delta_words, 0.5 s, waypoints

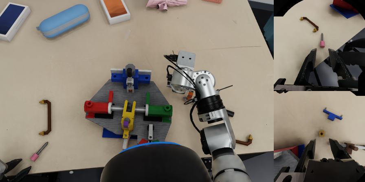R 134 642 358, 11 91 40, 97 -1 -24, 37. L -321 664 111, 44 58 69, 85 0 -53, 33. Camera 696, 0 89 46, 100 0 0

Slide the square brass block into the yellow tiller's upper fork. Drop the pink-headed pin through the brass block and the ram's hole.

R right 3 down 32 away 15 ccw 1 close 1 L right 14 down 20 away 24 tipaway 0 open 1
